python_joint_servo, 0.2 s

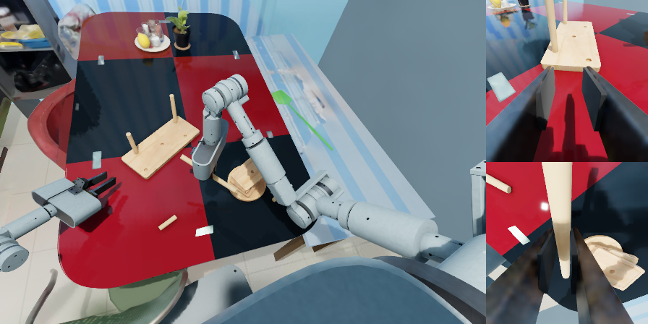R joints 148 -92 -106 -85 10 124 -24, 496 -182 159, 0 0 -100, 69 -72 0, 14. L joints -134 -61 166 -80 -45 -1 8, 648 118 70, 50 -75 -44, -83 -55 -1, 30. Base. Head -29 60. Camera 168 -27 812, 41 -35 -84, -46 -88 14
right.servo_j([2.575, -1.609, -1.848, -1.491, 0.182, 2.172, -0.424])
right.gripper.move(0.014)
left.servo_j([-2.333, -1.060, 2.890, -1.392, -0.782, -0.009, 0.143])
left.gripper.move(0.030)
base.move(0.000, 0.000, 0.000)
head.move(-0.504, 1.049)

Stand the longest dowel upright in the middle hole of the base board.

right.servo_j([2.590, -1.619, -1.790, -1.497, 0.197, 2.075, -0.395])
right.gripper.move(0.000)
left.gripper.move(0.031)
head.move(-0.502, 1.047)
